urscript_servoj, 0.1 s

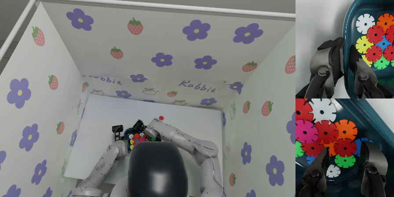R joints -21 -78 0 -72 -25 8 69, 418 7 27, 8 11 -99, 83 -56 1, 41. L joints 85 -68 -62 -116 70 44 -70, 365 173 61, 45 -3 -89, 18 -98 12, 6. Camera 60 16 1337, 44 1 -90, 5 -100 1
servoj([-0.3608, -1.3545, -0.0001, -1.2493, -0.4448, 0.1425, 1.2042]) # right
rq_move(169) # right
servoj([1.4871, -1.1797, -1.0895, -2.0231, 1.2244, 0.7733, -1.2298]) # left
rq_move(242) # left

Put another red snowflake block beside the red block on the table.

servoj([-0.3677, -1.3617, -0.0058, -1.2293, -0.4479, 0.1258, 1.1923]) # right
rq_move(255) # left
